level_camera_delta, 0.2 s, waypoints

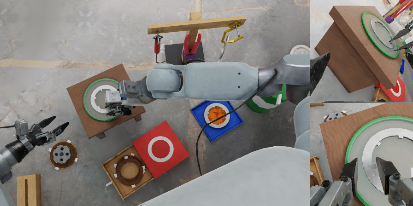R -163 1013 226, -63 77 -10, -16 0 99, 27. L -316 999 192, 67 35 66, 67 -66 -33, 101. Camera 1200, 0 97 24, 100 0 0

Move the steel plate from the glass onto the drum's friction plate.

R500494500500500500501 L508493506500500500480
